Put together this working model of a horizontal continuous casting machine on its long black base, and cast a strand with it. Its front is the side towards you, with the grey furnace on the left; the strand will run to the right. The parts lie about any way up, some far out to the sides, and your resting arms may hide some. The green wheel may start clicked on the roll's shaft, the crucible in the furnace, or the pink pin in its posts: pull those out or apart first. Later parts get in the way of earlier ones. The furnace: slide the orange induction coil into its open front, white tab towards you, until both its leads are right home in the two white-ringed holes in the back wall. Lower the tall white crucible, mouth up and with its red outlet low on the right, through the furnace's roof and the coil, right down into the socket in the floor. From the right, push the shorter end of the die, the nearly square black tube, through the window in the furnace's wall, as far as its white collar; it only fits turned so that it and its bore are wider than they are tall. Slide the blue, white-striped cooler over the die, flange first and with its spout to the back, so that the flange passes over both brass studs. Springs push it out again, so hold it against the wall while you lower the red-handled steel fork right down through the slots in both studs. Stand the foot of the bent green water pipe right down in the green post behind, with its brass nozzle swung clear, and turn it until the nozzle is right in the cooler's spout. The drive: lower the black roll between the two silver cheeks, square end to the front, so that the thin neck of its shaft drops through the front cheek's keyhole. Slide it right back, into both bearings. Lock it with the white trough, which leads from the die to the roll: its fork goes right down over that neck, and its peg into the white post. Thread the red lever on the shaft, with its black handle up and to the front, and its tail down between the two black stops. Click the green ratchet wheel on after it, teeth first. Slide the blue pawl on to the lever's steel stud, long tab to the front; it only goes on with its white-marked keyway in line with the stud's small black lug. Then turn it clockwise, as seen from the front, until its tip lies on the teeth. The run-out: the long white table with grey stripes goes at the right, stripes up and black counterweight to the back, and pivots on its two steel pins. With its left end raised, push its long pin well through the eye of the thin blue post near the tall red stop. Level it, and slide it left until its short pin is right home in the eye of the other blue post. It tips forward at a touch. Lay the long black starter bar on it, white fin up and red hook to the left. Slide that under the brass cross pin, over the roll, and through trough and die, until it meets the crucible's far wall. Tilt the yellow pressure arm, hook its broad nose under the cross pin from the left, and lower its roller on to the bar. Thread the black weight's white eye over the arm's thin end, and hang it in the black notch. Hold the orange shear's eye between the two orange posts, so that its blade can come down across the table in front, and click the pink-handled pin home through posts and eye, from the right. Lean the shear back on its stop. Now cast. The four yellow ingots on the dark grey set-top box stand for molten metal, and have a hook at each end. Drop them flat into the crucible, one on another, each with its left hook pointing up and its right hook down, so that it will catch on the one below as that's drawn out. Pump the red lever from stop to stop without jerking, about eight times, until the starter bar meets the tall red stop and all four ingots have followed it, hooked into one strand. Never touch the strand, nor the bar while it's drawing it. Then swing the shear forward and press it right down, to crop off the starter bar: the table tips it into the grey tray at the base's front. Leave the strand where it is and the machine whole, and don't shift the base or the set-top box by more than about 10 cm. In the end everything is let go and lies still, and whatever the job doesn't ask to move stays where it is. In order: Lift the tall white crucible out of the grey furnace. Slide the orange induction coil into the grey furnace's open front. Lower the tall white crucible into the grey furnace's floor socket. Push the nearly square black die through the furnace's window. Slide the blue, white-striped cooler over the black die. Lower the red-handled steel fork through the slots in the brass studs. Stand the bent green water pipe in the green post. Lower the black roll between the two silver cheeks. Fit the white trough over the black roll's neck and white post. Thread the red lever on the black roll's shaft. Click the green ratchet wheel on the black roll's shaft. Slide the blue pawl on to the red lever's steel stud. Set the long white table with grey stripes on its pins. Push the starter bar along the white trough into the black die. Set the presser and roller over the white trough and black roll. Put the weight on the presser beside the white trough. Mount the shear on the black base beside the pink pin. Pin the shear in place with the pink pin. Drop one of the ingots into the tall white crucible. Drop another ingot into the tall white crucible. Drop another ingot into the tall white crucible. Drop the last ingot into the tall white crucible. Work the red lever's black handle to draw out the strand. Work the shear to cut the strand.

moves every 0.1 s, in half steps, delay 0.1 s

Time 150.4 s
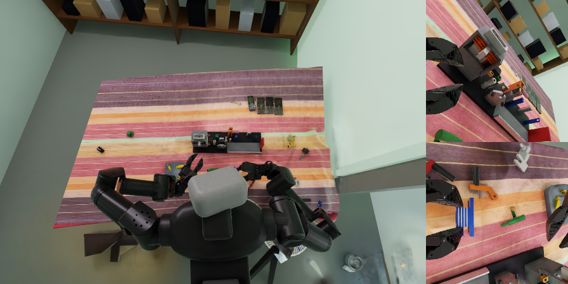C572 R529807298445583506511500599037e606736222 L474799324541543581570542442032e383714270

R499480498
R502474499e498502497
R500468500e498502497
R498468501
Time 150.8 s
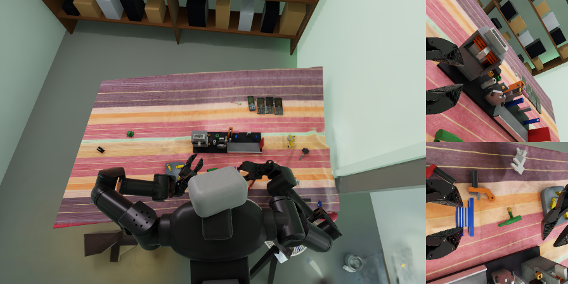C572 R529802297445583505511501599037e606735222 L474799324541543581570542442032e383714270

R498468501
R498476501
R498488501
R501494502
